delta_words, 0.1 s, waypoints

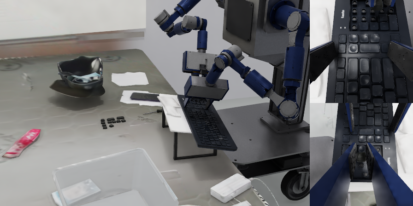R 191 735 1723, -6 84 -54, -97 -17 -15, 15. L 172 757 1650, -21 80 56, 98 17 13, 86. Camera 914, 0 41 91, 100 0 0

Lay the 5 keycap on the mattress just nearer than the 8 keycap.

R left 53 up 8 away 5 tipnear 1 cw 8 tipright 1 close 4 L right 2 down 3 near 1 cw 2 tipright 2 open 1
